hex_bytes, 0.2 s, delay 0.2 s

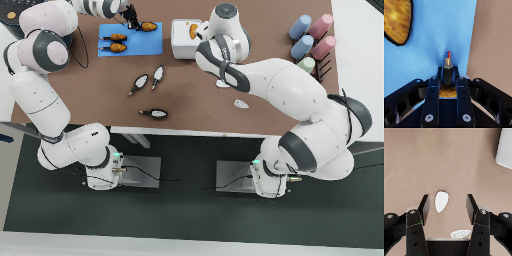R 84 987 532, -7 100 -1, -3 0 100, 54. L -280 1128 830, 20 98 1, -4 0 100, 23. Camera 1145, 0 97 24, 100 0 0

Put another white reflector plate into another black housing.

7108228528527B89786CA7E77E16DD7FF8037F1A82
